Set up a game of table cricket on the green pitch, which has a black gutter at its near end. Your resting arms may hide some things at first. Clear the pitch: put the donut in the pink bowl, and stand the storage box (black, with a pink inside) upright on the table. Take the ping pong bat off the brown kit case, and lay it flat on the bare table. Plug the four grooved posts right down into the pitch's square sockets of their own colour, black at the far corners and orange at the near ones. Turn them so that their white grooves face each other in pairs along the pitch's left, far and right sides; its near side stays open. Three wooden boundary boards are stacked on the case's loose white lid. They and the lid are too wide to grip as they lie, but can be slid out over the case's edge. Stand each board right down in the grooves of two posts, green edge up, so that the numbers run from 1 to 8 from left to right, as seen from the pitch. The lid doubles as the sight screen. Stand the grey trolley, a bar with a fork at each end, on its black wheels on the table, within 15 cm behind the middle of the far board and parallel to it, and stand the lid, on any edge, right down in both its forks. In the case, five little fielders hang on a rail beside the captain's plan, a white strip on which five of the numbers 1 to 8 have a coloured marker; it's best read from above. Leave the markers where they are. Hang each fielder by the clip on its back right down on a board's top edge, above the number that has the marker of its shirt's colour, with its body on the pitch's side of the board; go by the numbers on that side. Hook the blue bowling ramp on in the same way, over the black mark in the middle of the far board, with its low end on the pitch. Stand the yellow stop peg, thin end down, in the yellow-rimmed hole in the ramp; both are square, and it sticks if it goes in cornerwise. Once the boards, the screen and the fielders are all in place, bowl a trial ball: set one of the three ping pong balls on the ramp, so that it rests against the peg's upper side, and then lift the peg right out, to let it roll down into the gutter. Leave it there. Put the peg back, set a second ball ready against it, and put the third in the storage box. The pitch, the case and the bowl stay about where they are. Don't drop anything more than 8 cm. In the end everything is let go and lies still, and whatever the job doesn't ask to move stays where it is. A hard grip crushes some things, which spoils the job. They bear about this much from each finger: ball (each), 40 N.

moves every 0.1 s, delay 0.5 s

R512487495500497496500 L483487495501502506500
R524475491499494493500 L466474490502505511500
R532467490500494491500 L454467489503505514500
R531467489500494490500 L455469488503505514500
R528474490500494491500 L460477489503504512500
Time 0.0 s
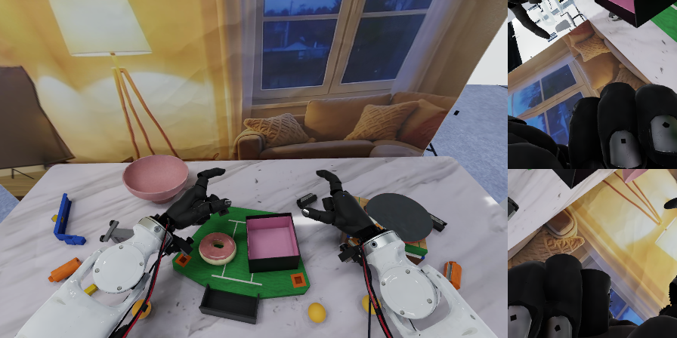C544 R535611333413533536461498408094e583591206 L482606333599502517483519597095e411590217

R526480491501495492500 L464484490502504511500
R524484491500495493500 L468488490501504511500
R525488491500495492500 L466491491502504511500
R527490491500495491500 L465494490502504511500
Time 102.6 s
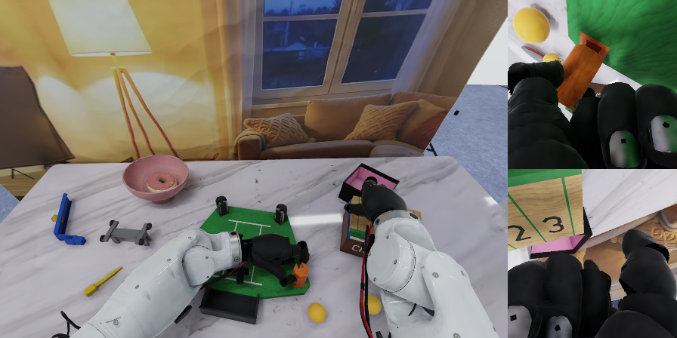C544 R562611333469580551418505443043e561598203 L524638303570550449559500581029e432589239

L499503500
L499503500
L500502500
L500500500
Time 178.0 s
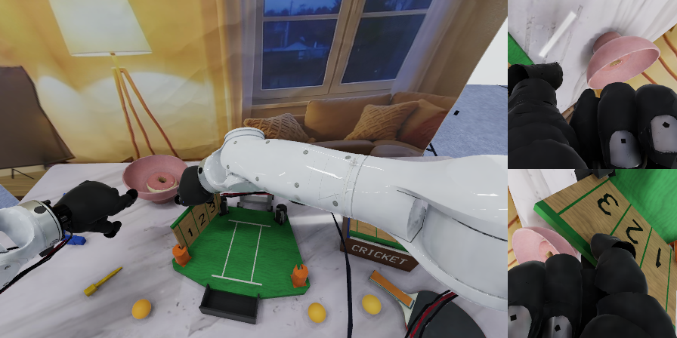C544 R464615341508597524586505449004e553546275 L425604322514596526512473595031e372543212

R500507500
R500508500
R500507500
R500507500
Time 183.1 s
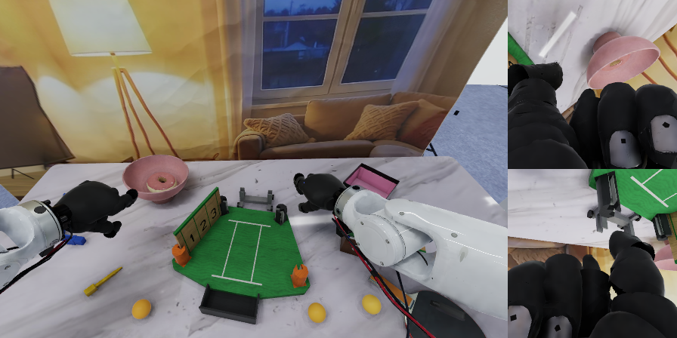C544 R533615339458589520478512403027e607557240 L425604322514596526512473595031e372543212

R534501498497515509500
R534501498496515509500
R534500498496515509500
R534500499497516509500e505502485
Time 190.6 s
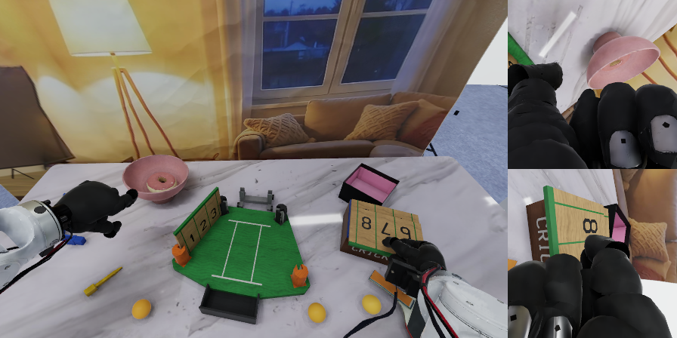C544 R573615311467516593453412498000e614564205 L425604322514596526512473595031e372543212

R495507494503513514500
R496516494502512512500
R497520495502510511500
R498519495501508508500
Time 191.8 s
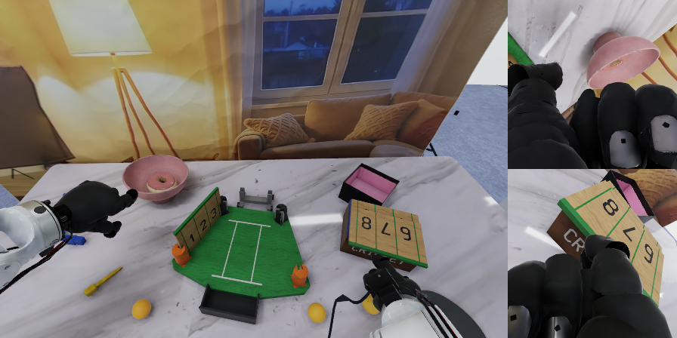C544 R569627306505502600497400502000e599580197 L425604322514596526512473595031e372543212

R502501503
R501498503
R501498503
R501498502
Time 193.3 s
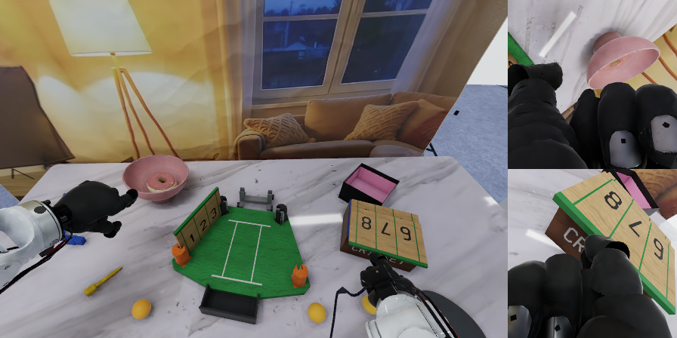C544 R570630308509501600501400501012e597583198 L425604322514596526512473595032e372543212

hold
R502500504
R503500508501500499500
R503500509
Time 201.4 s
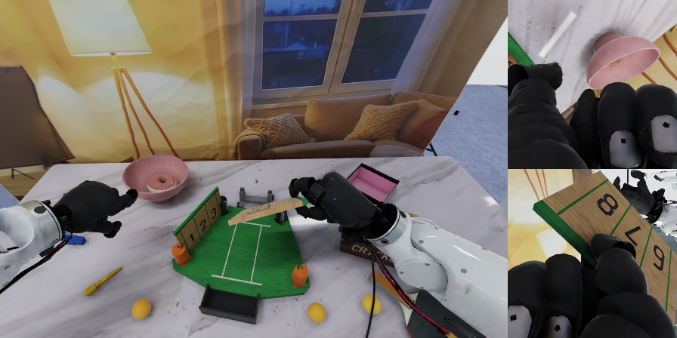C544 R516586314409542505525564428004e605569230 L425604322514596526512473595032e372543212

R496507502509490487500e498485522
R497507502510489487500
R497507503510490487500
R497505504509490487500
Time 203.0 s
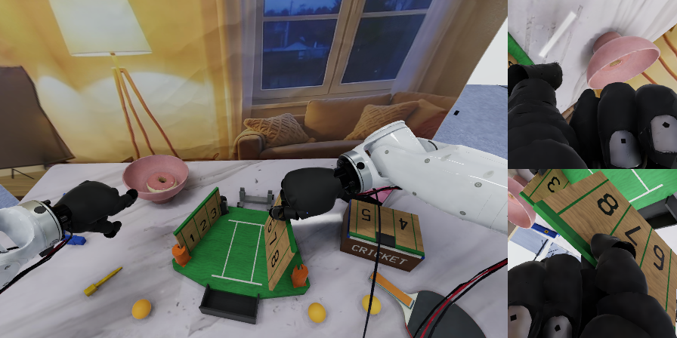C544 R515599319468594507595532496004e596547258 L425604322514596526512473595032e372543212

R501503507504498496500e493484507
R505510506503498495500
R503510504502498496500
R501507503502499497500
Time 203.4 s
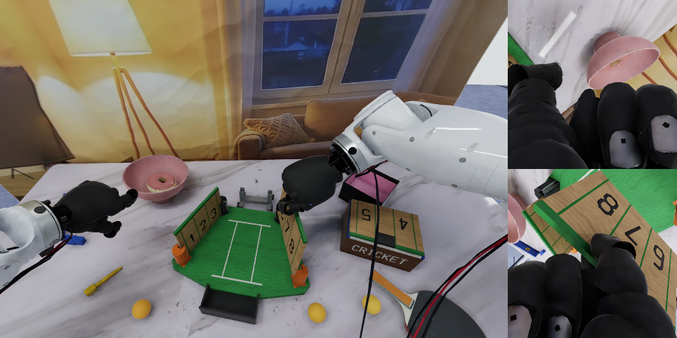C544 R520599326487597519599511511004e592539264 L425604322514596526512473595032e372543212

R500506503502499498500
R500506503502499498500
R500507503502499498500e494493504
R501507502e494492504
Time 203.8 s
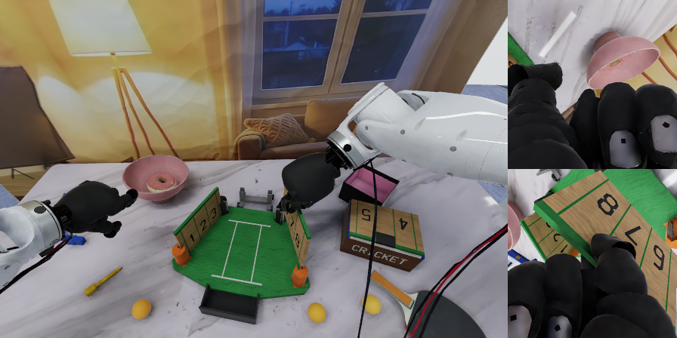C544 R521601328492597523599505514004e590534266 L425604322514596526512473595032e372543212

R503504502
hold
hold
R498499500
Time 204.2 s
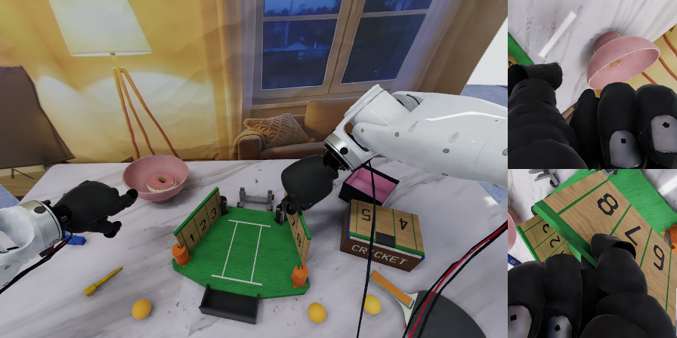C544 R521604329494597525599502515004e588534267 L425604322514596526512473595032e372543212

hold
hold
hold
hold
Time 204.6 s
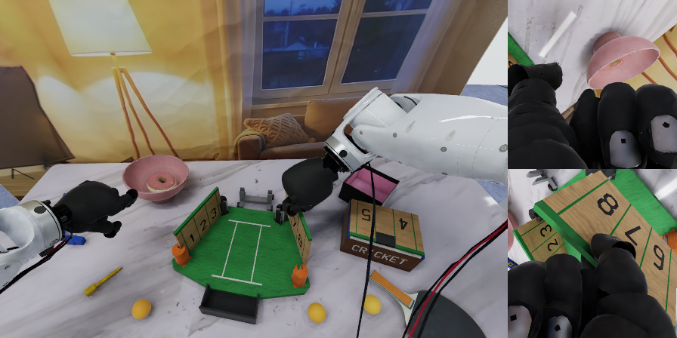C544 R521605330495597525599501515004e587533268 L425604322514596526512473595032e372543212

hold
R499503500500499502500
R499506499500499504500
R501510498499500504500
R501508499499501503500
R502504500
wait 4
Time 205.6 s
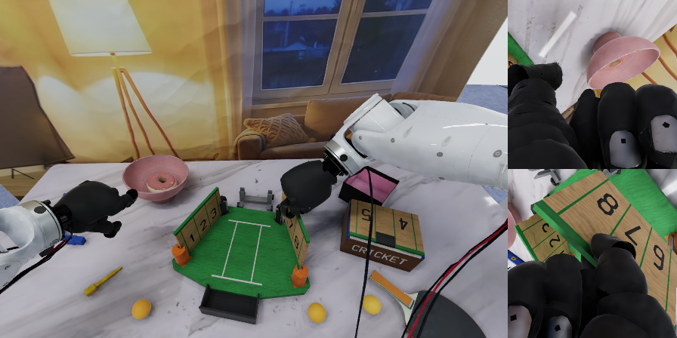C544 R521607329490596526598506517004e587534268 L425604322514596526512473595032e372543212

R501503500
R501506500
R501507500
R500507500
R499508500
R500508500
R501508499
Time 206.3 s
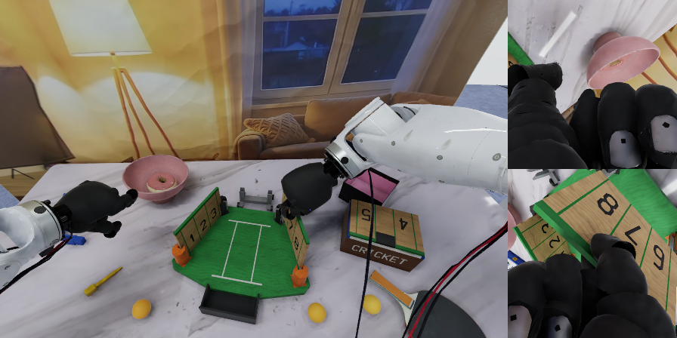C544 R521608329489596525599507516004e587535268 L425604322514596526512473595032e372543212

R500508499
R500508499
R500508498
R501509499
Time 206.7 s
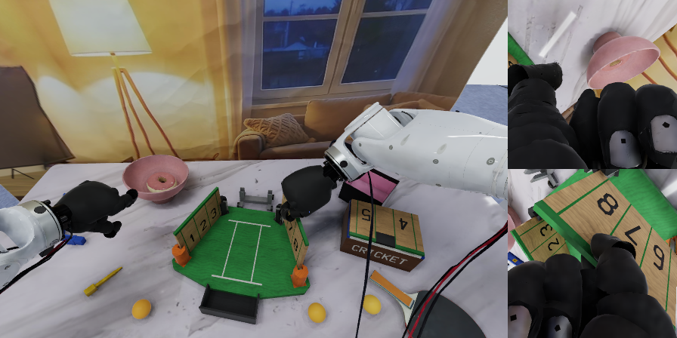C544 R521611330489596526599507515004e587536268 L425604322514596526512473595032e372543212

R500508499
R500508499
R500508499
R501508499
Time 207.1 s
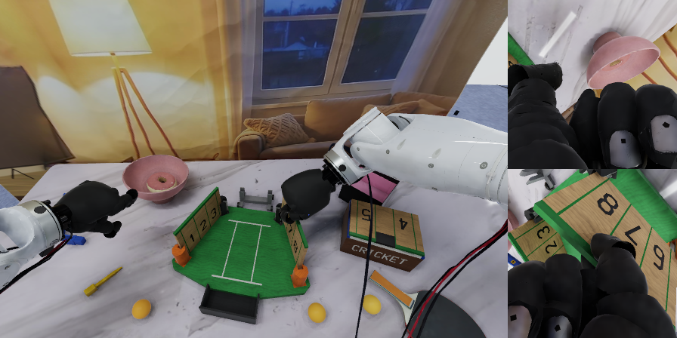C544 R521613330489596526599507515004e586538268 L425604322514596526512473595032e372543212

R501508499499500500500
R501509499
R500508499
R500508499
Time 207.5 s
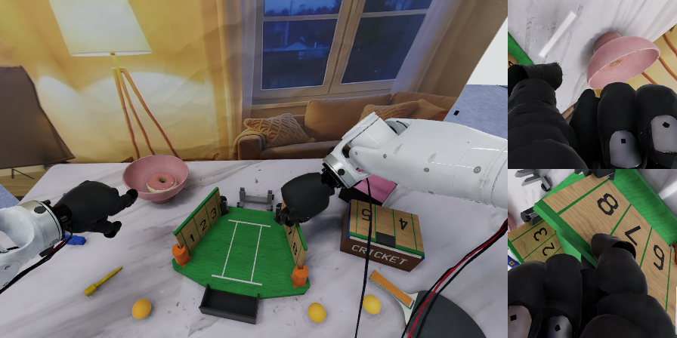C544 R521616330489596526599507515004e585539268 L425604322514596526512473595032e372543212

R500508499
R501508499
R501508499
R501509500
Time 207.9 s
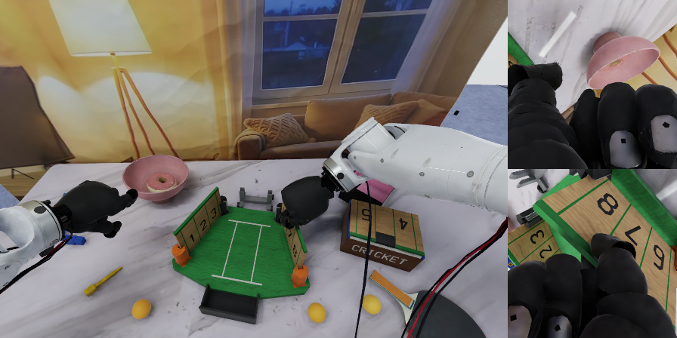C544 R521618330489596525599507515004e584540268 L425604322514596526512473595032e372543212

R501508500
R501505499
R501502499
R501502499
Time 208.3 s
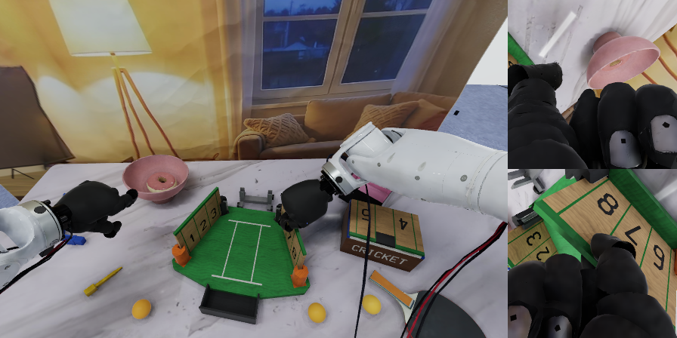C544 R521621330489596525599508515004e583542268 L425604322514596526512473595032e372543212

R501502499
R501502499
R501502499
R501502499
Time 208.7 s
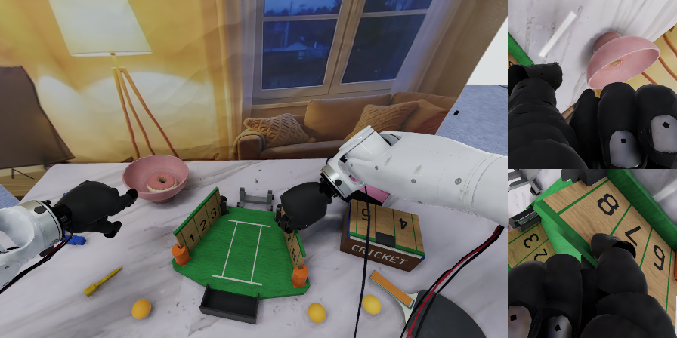C544 R521622330489596525599508515004e582543269 L425604322514596526512473595032e372543212

R501502499
R501502499500500500530
R501501499500500500530
R500501499500500500516
R499498501
R499498501
R500498501
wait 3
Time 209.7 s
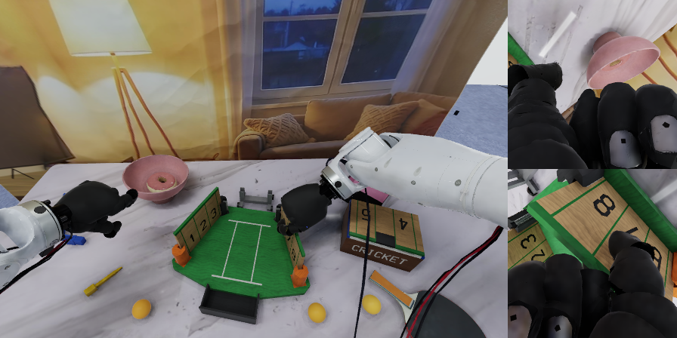C544 R521623329489596525599507515027e582543269 L425604322514596526512473595032e372543212

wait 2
R503485501498503502500
R506470501497507503500
R512478503496512505500
R514492502494514507500
R517503500492516507500
R517503500491516507500
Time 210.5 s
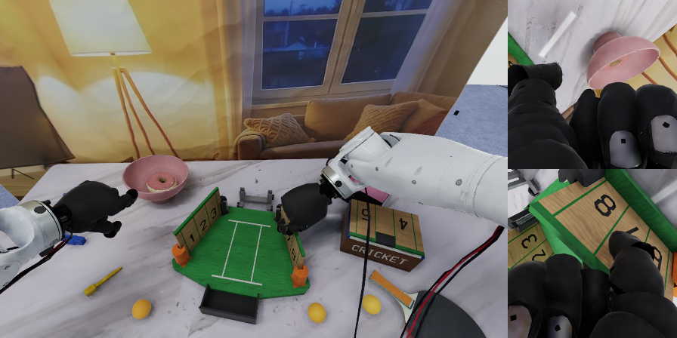C544 R522621329488596524599509514027e584542268 L425604322514596526512473595032e372543212

R517503500491516507500
R517503501492516506500
R517503500492516506500
R516503499492516507500
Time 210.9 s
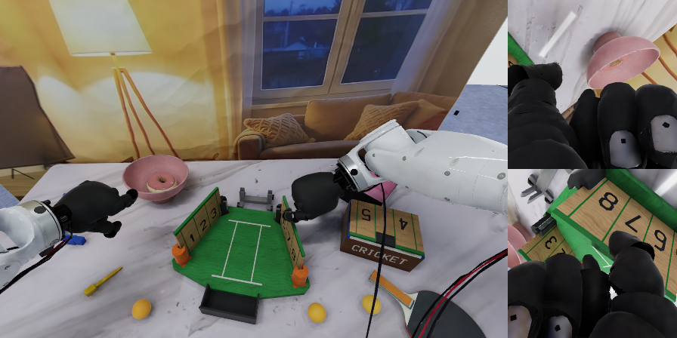C544 R527615331484597519598518492027e592542263 L425604322514596526512473595032e372543212

R516503499492516507500
R516503499492515507500e513500487
R516503499492515507500e513499487
R518505499492516505500
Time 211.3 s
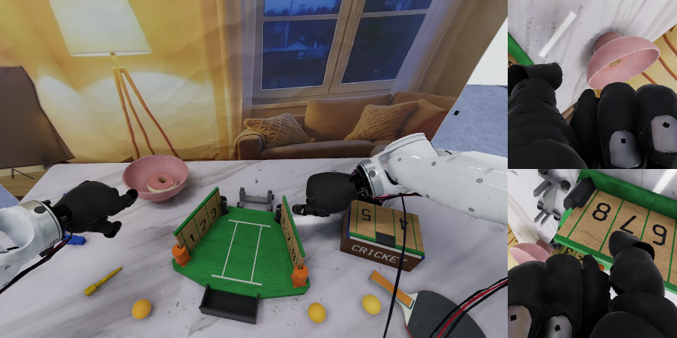C544 R534615332477597512591525467027e598545258 L425604322514596526512473595032e372543212

R517504499492516506500
R516503499492515507500
R517503499492515506500
R517503499492516506500
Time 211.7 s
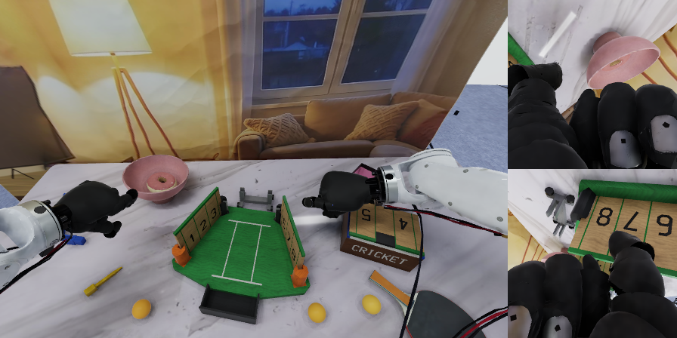C544 R540614333468595507577530443027e603546252 L425604322514596526512473595032e372543212

R516503499492516507500
R515503498492515507500
R515503499492515506500
R515503499492516506500
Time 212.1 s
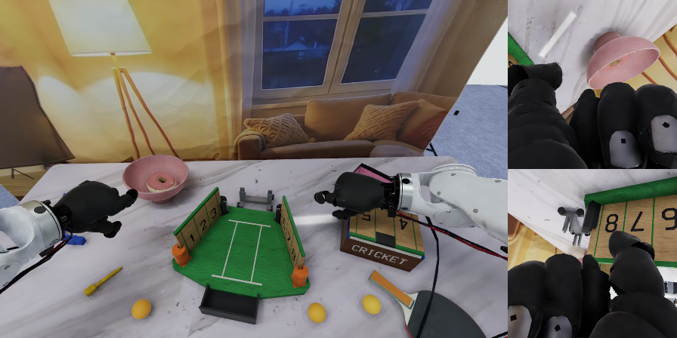C544 R547615333461592505558529424027e608547246 L425604322514596526512473595032e372543212

R515503499492516507500
R515503498492515507500
R516503499492515506500
R515502499492515506500
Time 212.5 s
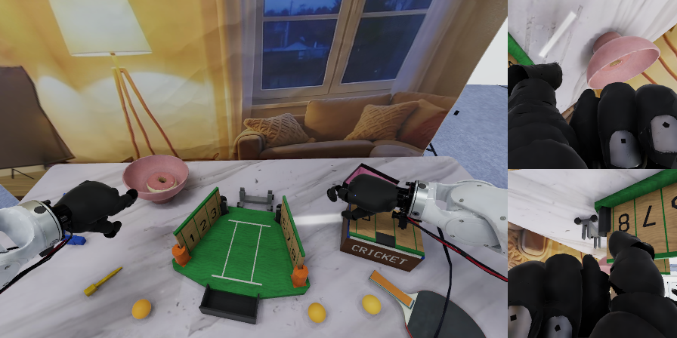C544 R553615334452588505535524409027e612547240 L425604322514596526512473595032e372543212

R515502499492515507500
R515502499492516507500
R515503499492516506500
R514502499493515506500
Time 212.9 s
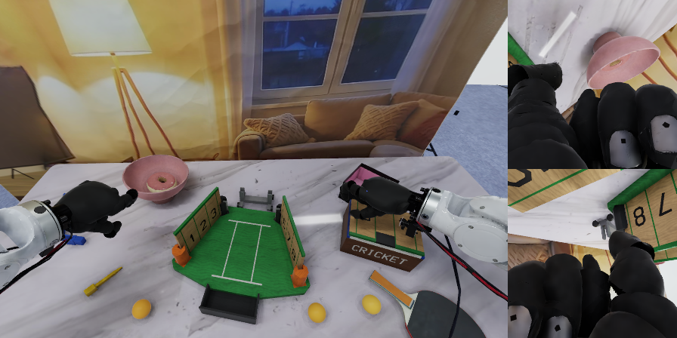C544 R560615335445583508509516402027e615546235 L425604322514596526512473595032e372543212

R514501499493515507500
R514502499492515507500
R514502500492515507500
R514501500492515507500
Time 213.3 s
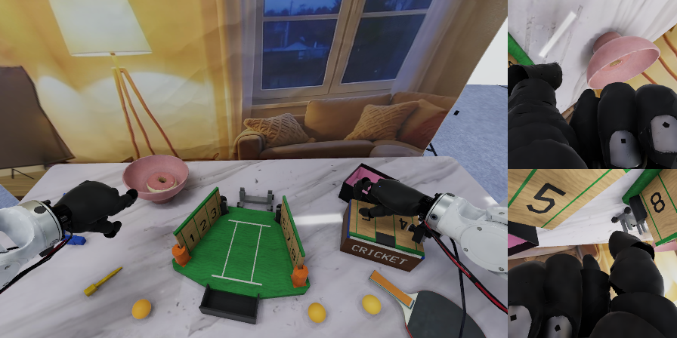C544 R567615335439578513484504401027e617545231 L425604322514596526512473595032e372543212

R515501500492515506500
R514501500492516506500
R514501500493516507500
R513500500493515507500
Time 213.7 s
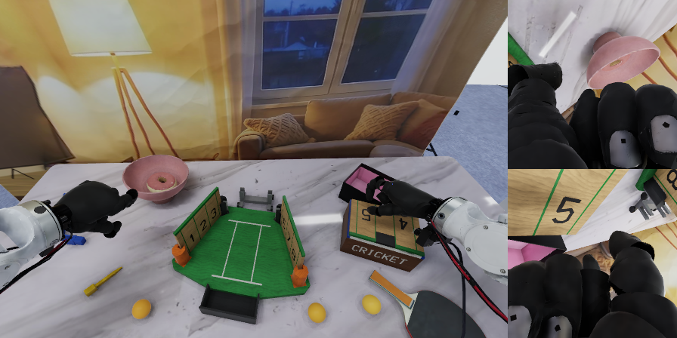C544 R573615336434573520462491408027e619543228 L425604322514596526512473595032e372543212

R508501500496508504500
R503504501498503502500
R504510500498504501500
R503511500498504501500
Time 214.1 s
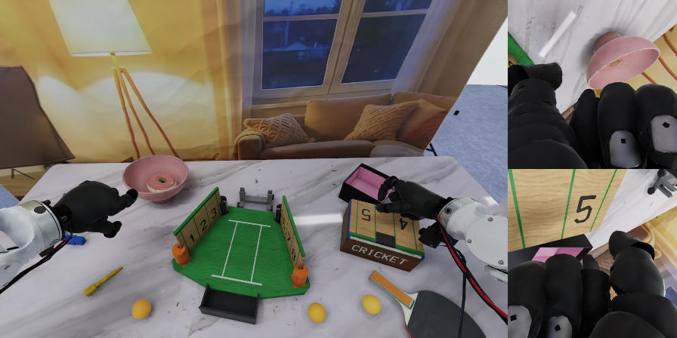C544 R580616336433569528443476422027e619542226 L425604322514596526512473595032e372543212

R501510499498503501500
R502509500499502501500
R502509500499502501500
R503509499498503501500
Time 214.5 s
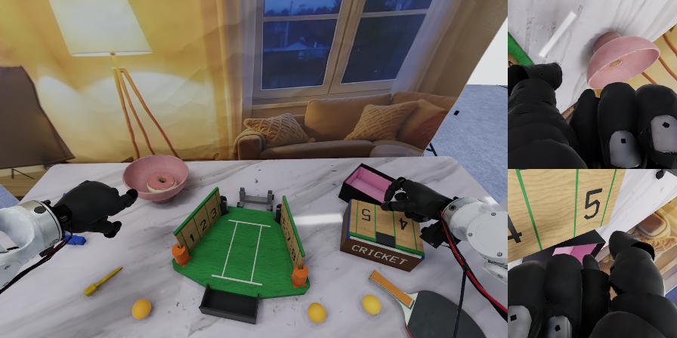C544 R583616336433567531437470428027e620542225 L425604322514596526512473595032e372543212

R501507499
R500504500
R500503500
R500503499
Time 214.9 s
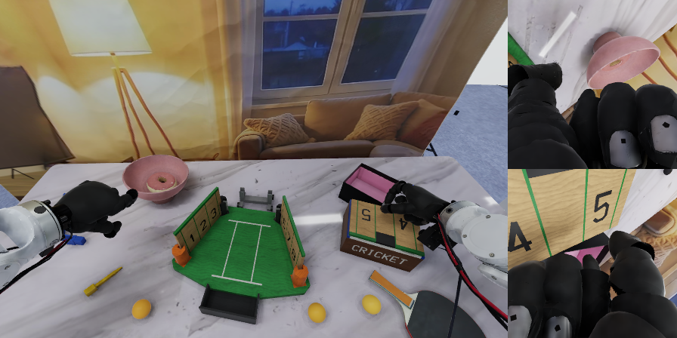C544 R584620337433566533434467432027e619543226 L425604322514596526512473595032e372543212

R499502499
R499502499
R499502500
hold
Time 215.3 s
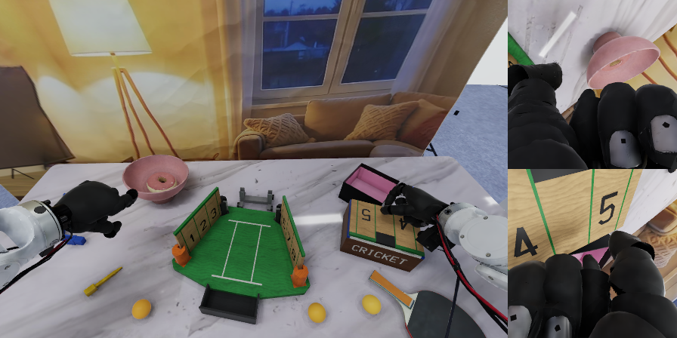C544 R584621337433567533433466433027e619544227 L425604322514596526512473595032e372543212

hold
hold
hold
R499510499500500500471
R498520499500500500471
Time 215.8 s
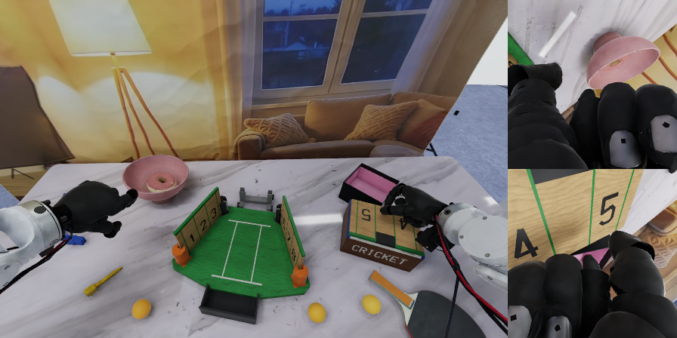C544 R584621337433567533433466433027e619544227 L425604322514596526512473595032e372543212

R497519495
R498511493
R498507493
R497507493
R495505487
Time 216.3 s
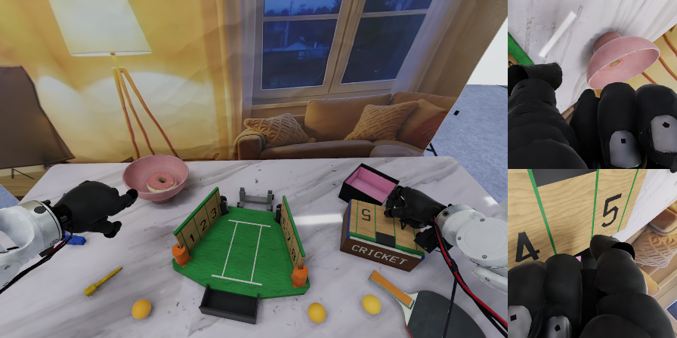C544 R584625337433566533433466434000e618545227 L425604322514596526512473595032e372543212

R492505480
R493505479
R494505482
R495505484
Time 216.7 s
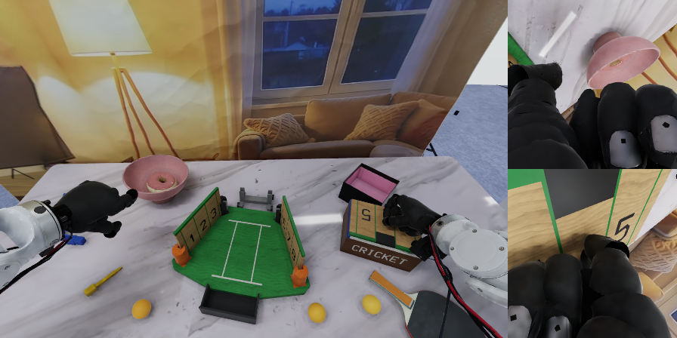C544 R583628335433566534433467434000e618547227 L425604322514596526512473595032e372543212

R497505489
R498505490
R498505489
R497505488
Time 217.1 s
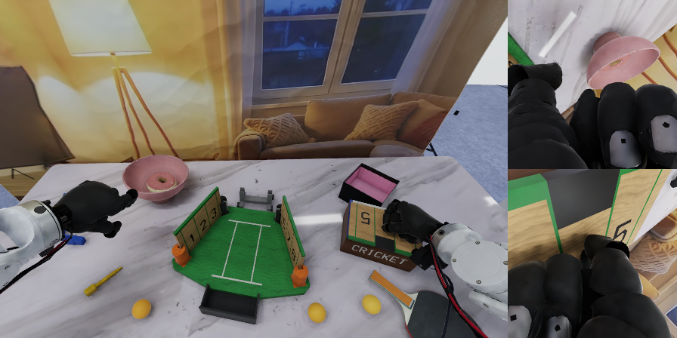C544 R581628329433566535433467433000e619546225 L425604322514596526512473595032e372543212

R497505488
R497505488
R498505491
R499505493
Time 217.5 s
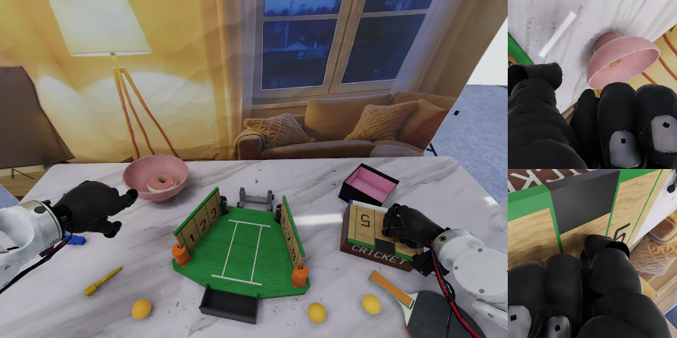C544 R580628327433566534433467433000e619545224 L425604322514596526512473595032e372543212

R499505495
R499505495
R500505495
R500505495
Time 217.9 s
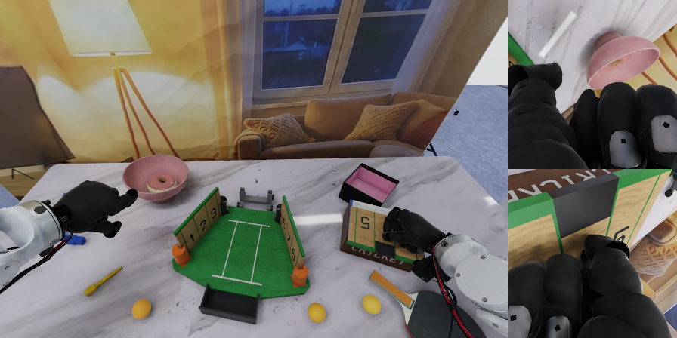C544 R579628324433566534433467433000e620544222 L425604322514596526512473595032e372543212

R499505495
R499505495
R499505495
R499487494498502502500
R499470493499504504500
R498471497501508508500
R496485498502512512500
R494495494501512513500
R495497492500512512500
R496495493501513512500
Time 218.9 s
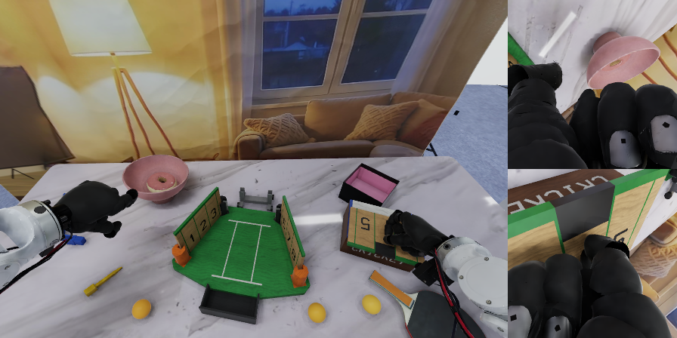C544 R579624322432565535432463436000e621542220 L425604322514596526512473595032e372543212

R495495493501513513500
R495496493500513513500
R495495494501513512500
R494495494501512513500
